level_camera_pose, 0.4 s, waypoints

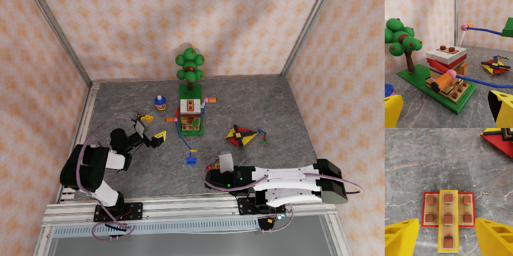R 129 871 314, -11 79 61, 99 1 17, 62. L -154 803 498, 77 2 63, 63 1 -78, 92. Camera 956, 0 85 52, 100 0 0
R532718328489579561599501517062 L462701375577502563563501422092

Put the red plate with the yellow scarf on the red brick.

R532730334490577563599499516061 L462701375578502563563501422093
